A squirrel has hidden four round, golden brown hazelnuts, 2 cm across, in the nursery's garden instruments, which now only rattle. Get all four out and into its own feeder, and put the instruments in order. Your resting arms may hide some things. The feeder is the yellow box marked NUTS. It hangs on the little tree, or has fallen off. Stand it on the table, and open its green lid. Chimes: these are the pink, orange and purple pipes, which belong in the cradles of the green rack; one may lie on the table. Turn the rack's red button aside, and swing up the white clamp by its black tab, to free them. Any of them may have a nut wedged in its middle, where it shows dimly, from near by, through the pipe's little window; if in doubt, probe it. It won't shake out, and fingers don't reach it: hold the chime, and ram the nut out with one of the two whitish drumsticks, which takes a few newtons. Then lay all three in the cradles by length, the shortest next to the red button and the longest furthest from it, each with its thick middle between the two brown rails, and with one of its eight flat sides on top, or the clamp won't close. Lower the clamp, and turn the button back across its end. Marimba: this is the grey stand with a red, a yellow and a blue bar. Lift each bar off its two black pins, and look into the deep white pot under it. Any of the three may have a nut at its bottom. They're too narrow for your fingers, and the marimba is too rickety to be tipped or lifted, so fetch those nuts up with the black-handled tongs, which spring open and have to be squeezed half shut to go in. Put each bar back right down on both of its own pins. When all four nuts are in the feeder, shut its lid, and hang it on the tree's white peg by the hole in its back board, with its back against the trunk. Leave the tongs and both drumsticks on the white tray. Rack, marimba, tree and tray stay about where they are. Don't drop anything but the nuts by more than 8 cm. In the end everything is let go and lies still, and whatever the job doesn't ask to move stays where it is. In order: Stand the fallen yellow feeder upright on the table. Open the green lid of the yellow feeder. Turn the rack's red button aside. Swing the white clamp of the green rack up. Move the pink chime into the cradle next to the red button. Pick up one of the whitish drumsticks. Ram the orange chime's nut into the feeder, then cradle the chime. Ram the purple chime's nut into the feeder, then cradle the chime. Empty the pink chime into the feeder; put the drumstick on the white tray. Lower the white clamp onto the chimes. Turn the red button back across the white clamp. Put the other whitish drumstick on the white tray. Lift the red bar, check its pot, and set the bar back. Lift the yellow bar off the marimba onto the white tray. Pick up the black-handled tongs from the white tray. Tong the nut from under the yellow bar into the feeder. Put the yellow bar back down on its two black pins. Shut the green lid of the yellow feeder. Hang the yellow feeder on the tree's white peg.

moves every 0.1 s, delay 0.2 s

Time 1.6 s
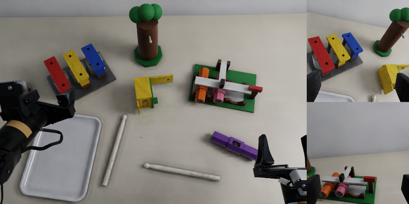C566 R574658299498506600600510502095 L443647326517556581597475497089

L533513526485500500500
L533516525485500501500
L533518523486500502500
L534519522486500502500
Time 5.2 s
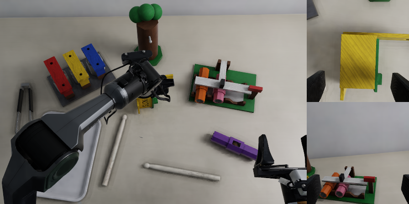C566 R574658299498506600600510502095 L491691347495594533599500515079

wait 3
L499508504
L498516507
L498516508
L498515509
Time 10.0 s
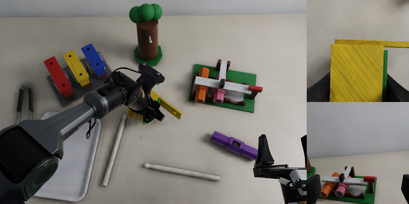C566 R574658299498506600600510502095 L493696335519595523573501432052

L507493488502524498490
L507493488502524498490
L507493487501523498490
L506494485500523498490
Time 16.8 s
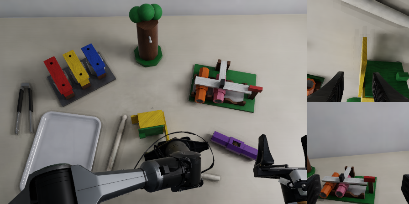C566 R574658299498506600600510502095 L511696306494587548402503482033

L496500501501500503500
L498500501
hold
hold
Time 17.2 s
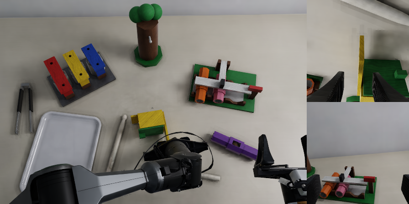C566 R574658299498506600600510502095 L510696306491587549402500482033

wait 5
L498508505
L497515509
L497516509
L497517509
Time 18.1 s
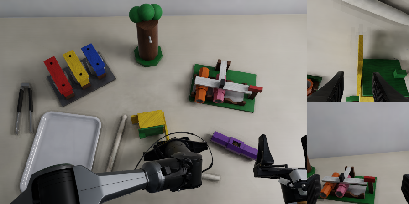C566 R574658299498506600600510502095 L510698307490586550401499483033

L497516509
L497515509
L497514508
L498510506
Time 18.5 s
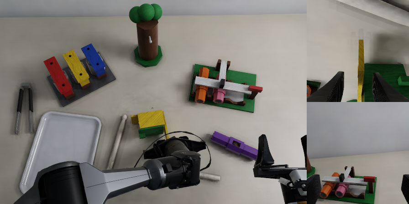C566 R574658299498506600600510502095 L510702309491586550401499484033

L498509505
L497509506
L497511506
L497511506
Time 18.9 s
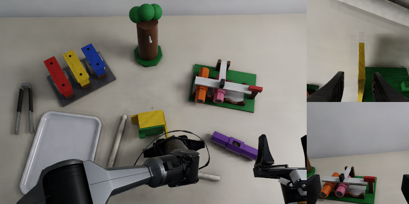C566 R574658299498506600600510502095 L510704310491586550401499484033

L497508505
L498506503
L498504502
L498504502
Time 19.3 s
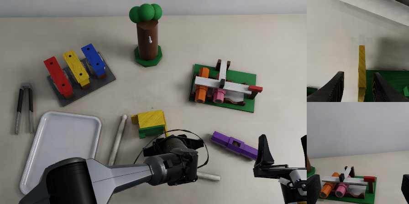C566 R574658299498506600600510502095 L510706311491586550401499484033

L498503502
L498503502
L498503501
L498502501
hold
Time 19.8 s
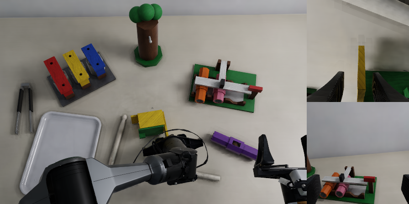C566 R574658299498506600600510502095 L509707311491587549401500483033

hold
hold
hold
L500499500500500500467
L500499500500500500467
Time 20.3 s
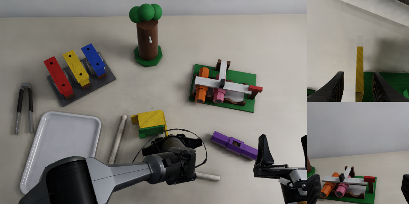C566 R574658299498506600600510502095 L509707311491587549401500483026

L500499500500500500482
L500499500500500500495
L500499500500500500495
L500500500500500500495
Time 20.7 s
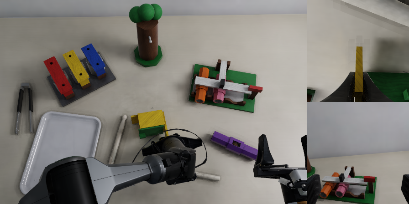C566 R574658299498506600600510502095 L509706311491587549401500483006

L500484500
L500469500
L501464502501496494495
L504463505501492488495
L506471508501488483495
L507478509501486480495
L509482509501485478495
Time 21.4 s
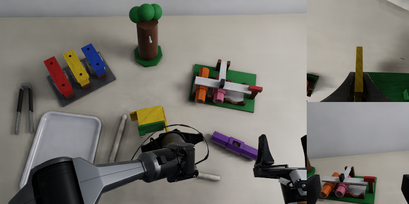C566 R574658299498506600600510502095 L509697313496587549404510475006

L510484509501485477495
L509484510500486477495
L508483510500486477495
L508482511500486477495
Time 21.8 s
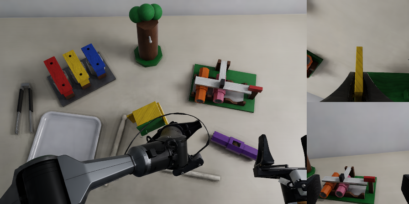C566 R574658299498506600600510502095 L511694316506586550412528461006

L508482512500486477495
L508481513500487476495
L508480513500487476495
L507480514500487476495
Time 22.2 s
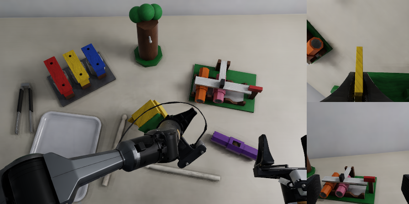C566 R574658299498506600600510502095 L513690320517584551429547447006

L507480515499488476495
L506480516499488476495
L506479516499488476495
L505479516498488476495
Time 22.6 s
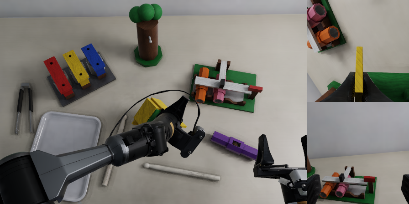C566 R574658299498506600600510502095 L513686324528580553450560437006

L505479516498489475495
L504480517497489475495
L503480517497490475495
L502481518496490475495
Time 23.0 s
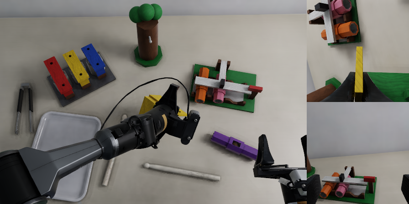C566 R574658299498506600600510502095 L513683331540573556479567428006

L502482518496490475495
L501484519495490475495
L500485519494490475495
L498487519493491476495
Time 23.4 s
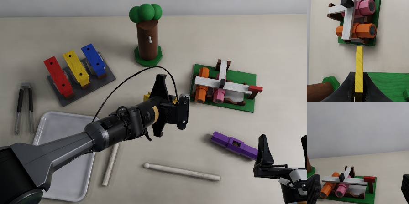C566 R574658299498506600600510502095 L512680337549566558504564423006

L497490519492491477495
L496494517490492478495
L496497516490494480495
L494500515489494480495
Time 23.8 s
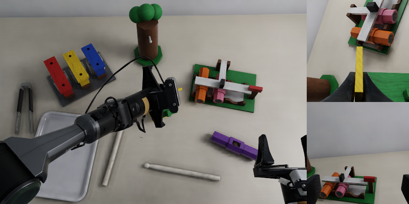C566 R574658299498506600600510502095 L510678343555559559526555420006

L492502516487493479495
L490504517486492479495
L489505517485492479495
L488506517485492480495
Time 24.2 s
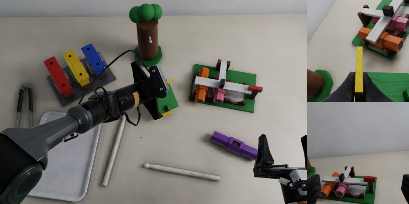C566 R574658299498506600600510502095 L505681349561556556542537417006

L487506516485493480495
L489509513487494482495
L491509510489495485495
L495508507492497488495
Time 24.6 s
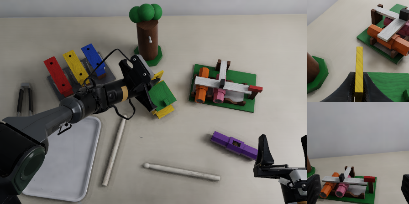C566 R574658299498506600600510502095 L499685354565554554556514418006

L498504505494498491495
L502503503497499493495
L504502501499500495495
L505503501500500496495
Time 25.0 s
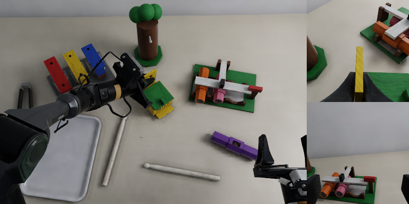C566 R574658299498506600600510502095 L497689356567553552560503420006

L505503501501500497495
L505503501501500497495
L505502501501500497495
L505501501501501497495
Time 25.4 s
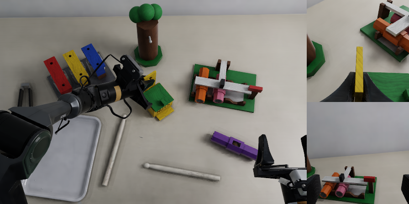C566 R574658299498506600600510502095 L497692356567553552560501420006

L504501500
L503500500
L503500499
L503500500
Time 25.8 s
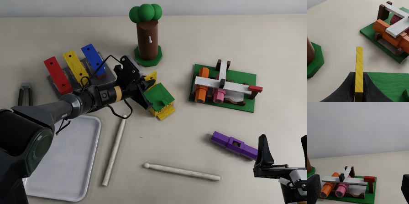C566 R574658299498506600600510502095 L498692356569551552560501420006

L503500500
L502500500
hold
hold
hold
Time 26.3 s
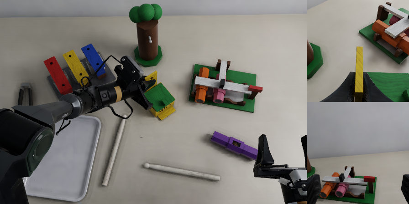C566 R574658299498506600600510502095 L498692356569550552560501420006

hold
R491496512498496499488 L500500500500500500523
R482492523496491498488 L500500500500500500523
R477486530495489498493 L500500500500499500516
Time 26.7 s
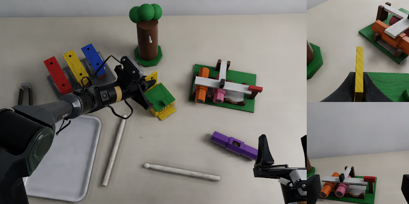C566 R573659301495509599599510504087 L498692356569551552560501420019

R474484532498489498489 L493494495
R472488533498489498489 L486490490
R470492534498489497494 L481486486
R468497532498489497490 L479481486
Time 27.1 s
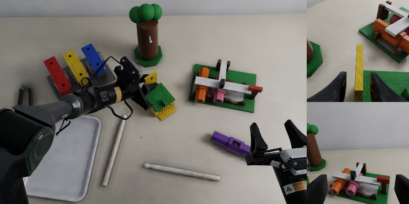C566 R565657309484516597598509515074 L496693355569551552560500420027

R467502531499490498491 L480480485
R466504529499490498500 L481481484
R467507526499490498491 L474481493502497499500
R467509524500491497492 L467480503503494499500
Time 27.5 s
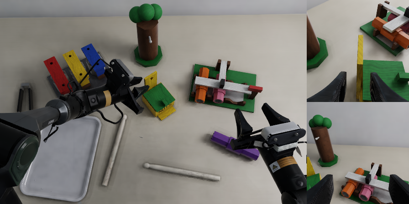C566 R555659319473522594596507526065 L490688350568551552560501420027

R466512522500491498500 L461479510504491499500
R475507516501493498500 L471483508503493499500
R477509514500494499492 L471484509503493499500
R473513514500493499492 L468484511503493499500
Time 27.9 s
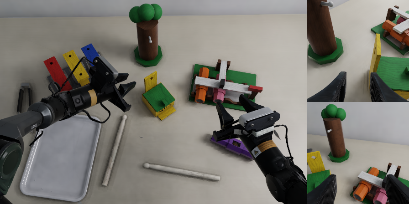C566 R545666326465527590593505535055 L478682353564548560567503426027

R468517515500492498500 L463483513504491500500
R475511511501494499500 L471486510503493500500
R475513509501494499493 L470487509503492500500
R474517508500493499493 L466487510502491500500
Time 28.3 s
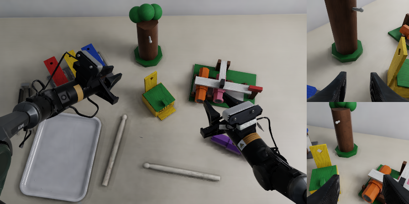C566 R536672330459530586591504542048 L468678358558546567574505433027

R470522509499492498500 L459486511503489499500
R477515507500495499500 L468488508502491499500
R475517504501494499500 L482492504501495500500
R473522503500493499500 L493494500
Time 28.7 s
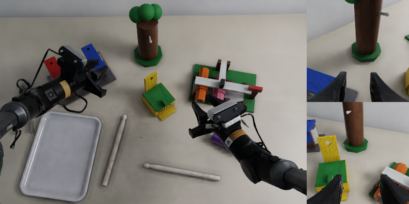C566 R529679332454533582588504547043 L457675361552544573580506440027

R473525503500493498500 L498496499
R480516503501495499500 L499496499
R483514501501496499487 L499497499
R485512500501496499487 L499497499
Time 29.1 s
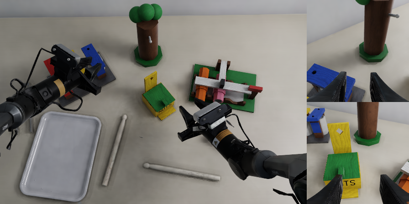C566 R522688332449536578584503554040 L456675361551544574581505441027

R486513500501496499494 L499498499
R488511500501497500500
R489508501502497500500
R491506501502498500500
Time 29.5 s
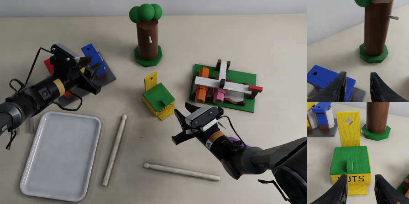C566 R518692331447537576583503556031 L456674361551543574581506441027

R492505501
R492504501502498500500
R493504501
R493504501501498500500
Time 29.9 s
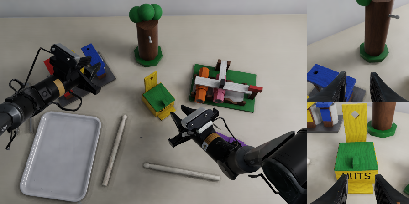C566 R516695331445538575581503558031 L456674361551544574581506442027

R495502501
R496500502
R497498502
R497498502
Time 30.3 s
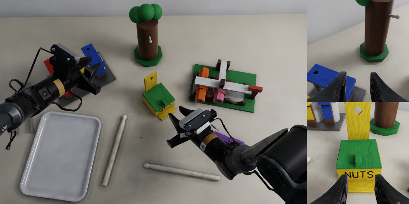C566 R515696331445538574581503559031 L456674361551544574581506442027

R497498501
R498499501
R498499501
R498499501
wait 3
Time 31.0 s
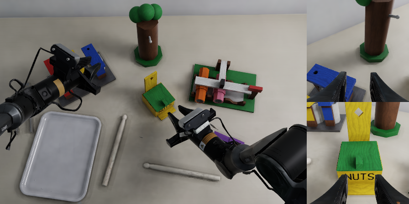C566 R514696331444537574581503559031 L456674361551544574581506442027

hold
R494501506503500501500
R489501512505500503500
R490500511505500503500
R491500512504500503500
R492501511503501502500
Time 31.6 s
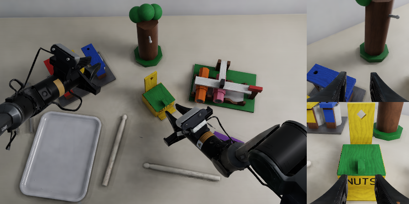C566 R511697334443532575580502560031 L456674361551544574581506442027

R492502511502501502500
R494502510502501502500
R497501507
R498501507
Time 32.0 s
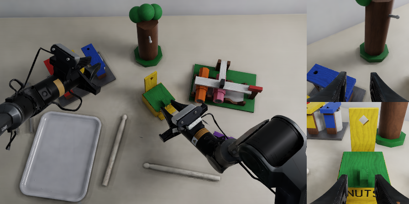C566 R508698337442530576579501561031 L456674361551544574581506442027

R497500507502501502500
R496500508
R496500509502501502500
R498499507
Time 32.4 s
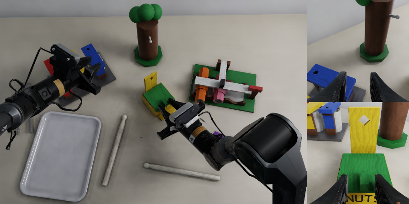C566 R507699339442529576579501561031 L456674361551544574581506442027

R500499504
R501498502
R501498502
R501498501
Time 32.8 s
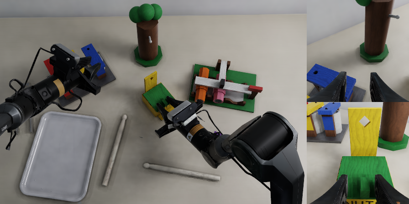C566 R506699340441528576579501561031 L456674361551544574581506442027

R501498501
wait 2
R501498501500500501469
R501498501500500501470
R501498501501500501484
R500499500501500500491
R500499500501500500491
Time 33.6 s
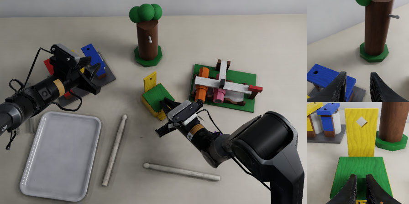C566 R506699341442528576580501560010 L456674361551544574581506442027

R500499500500500500491
R500495502494500496491
R500492504488501491491
R500492505482501486491
R499493504480500484491
R499494503478500483491
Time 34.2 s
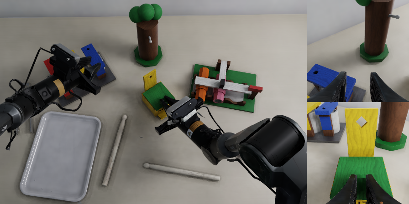C566 R506696342444538574580501560010 L456674361551544574581506442027

R499494502478500483491
R499494501478499483491
R499494501478499483491
R500494502478500483491
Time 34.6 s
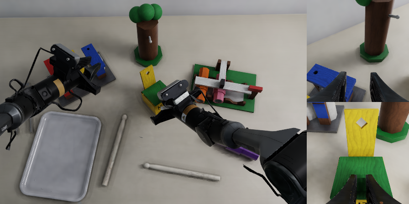C566 R504692344452561563580502559010 L456674361551544574581506442027

R500494501478499483491
R498495499477498483491
R498498498476499483491
R501501498478499483491
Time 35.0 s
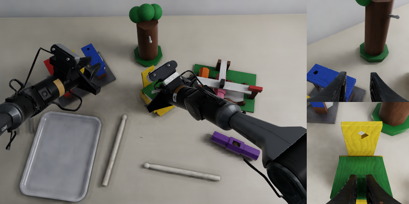C566 R502688347462579549581502559010 L456674361551544574581506442027

R503501498480500484491
R504502497483500486491
R504501497484500487491
R504500497484500487491
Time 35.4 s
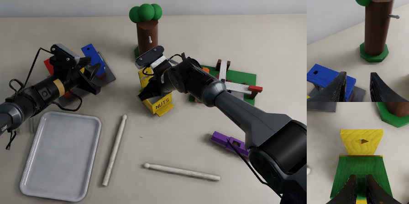C566 R499687350475592530580502560010 L456674361551544574581506442027

R504500497484500487491
R506500495487500489491
R508501493491500492491
R509501492494500495491
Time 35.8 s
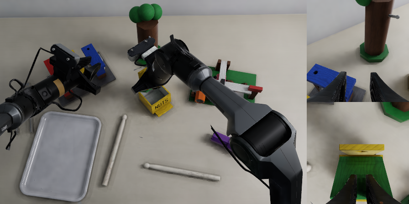C566 R498687351483596520580502560010 L456674361551544574581506442027

R509500493496500496491
R508500493496500496491
R508500493496500496491
R506500494497500497491
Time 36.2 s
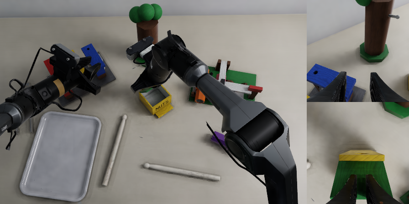C566 R499687351485597517580502560010 L456674361551544574581506442027

R504500496
R502500498
R502500499
R502500499
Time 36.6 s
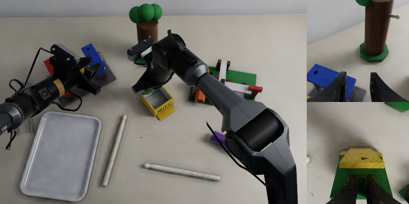C566 R500687350487598515580502560010 L456674361551544574581506442027

hold
R501500499499500500519
R501500499500500500519
R500500500500500500514
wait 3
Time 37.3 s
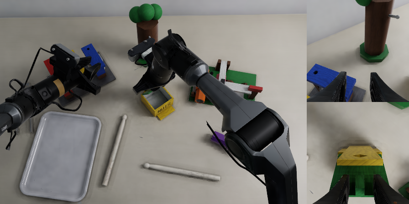C566 R500687349488598514580502559027 L456674361551544574581506442027

hold
R500488499505500504500
R502476497509500507500
R516479499508496505500
R529487502505493502500
R540498503502490499500
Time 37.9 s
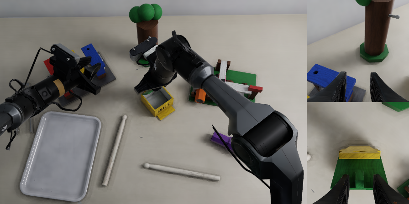C566 R503681349483596521579501561027 L456674361551544574581506442027

R529503502500492498500
R528503500500491498500
R532502499500490498500
R537502498500488498500
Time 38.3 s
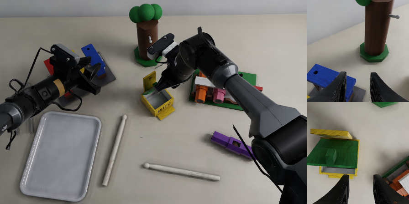C566 R514681350484596521575498566027 L456674361551544574581506442027

R527501500500492499500
R527502499500491499500
R532504499500490498500
R538504497500487498500
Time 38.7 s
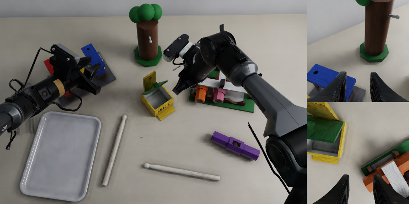C566 R525681350484597519568497573027 L456674361551544574581506442027

R527503499500491499500
R527503499500490499500
R531504498500489499500
R537506497500487498500
